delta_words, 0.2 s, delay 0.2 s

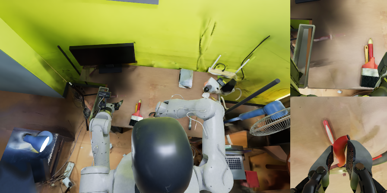R 85 1292 281, -8 100 -5, -93 -6 38, 19. L -223 1075 369, 11 57 81, 99 -2 -12, 121. Camera 1359, -1 94 34, 100 1 0

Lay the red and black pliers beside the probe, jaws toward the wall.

R right 54 down 5 near 4 tipaway 2 ccw 9 tipright 2 close 19 L right 0
